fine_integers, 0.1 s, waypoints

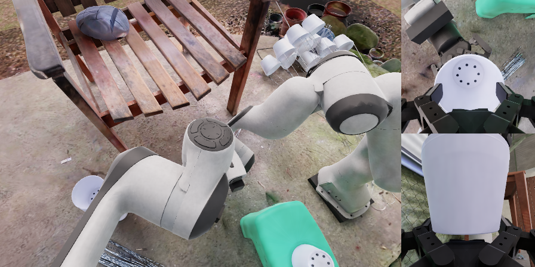R 118 134 277, -41 77 50, 88 47 0, 85. L 134 99 355, -5 9 -99, -99 12 6, 80. Camera 18 156 969, 42 -22 -88, -45 -89 0
11755,13440,27740,-5656,-9411,-9770,8474,13419,9871,35489,-20694,23345,1552,8015

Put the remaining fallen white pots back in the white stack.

11657,13291,27756,-5656,-9411,-9770,8500,13477,9909,35503,-20663,23365,1531,8002
